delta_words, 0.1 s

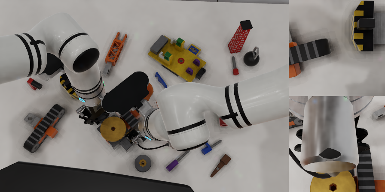R -17 724 211, -23 94 25, 74 0 67, 24. L -109 726 241, 0 100 -2, 73 2 68, 22. Camera 756, 0 93 38, 100 0 0

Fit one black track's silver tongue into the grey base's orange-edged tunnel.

R right 0 tipaway 0 close 11 L right 0 tipaway 0 close 11
